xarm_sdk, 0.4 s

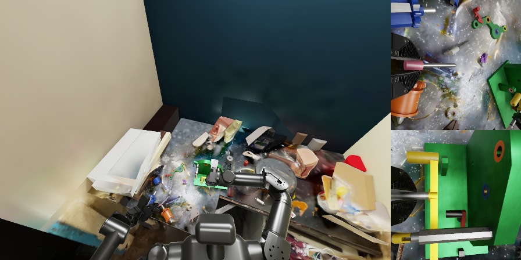R 441 -36 99, 25 0 -97, -18 -98 -5, 12. L 290 326 97, 49 -46 -74, -64 -76 5, 15. Camera -75 76 1192, 70 -1 -71, -2 -100 0
right.set_servo_cartesian([441.2, -36.5, 99.3, -177.3, -14.1, -11.0])
right.set_gripper_position(98)
left.set_servo_cartesian([289.9, 326.3, 96.8, 176.2, -42.2, -37.6])
left.set_gripper_position(125)

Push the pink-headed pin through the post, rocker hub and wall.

right.set_servo_cartesian([459.4, -40.2, 99.8, -177.4, -14.2, -10.8])
right.set_gripper_position(0)
left.set_servo_cartesian([289.9, 326.3, 96.9, 176.2, -42.2, -37.5])
left.set_gripper_position(0)
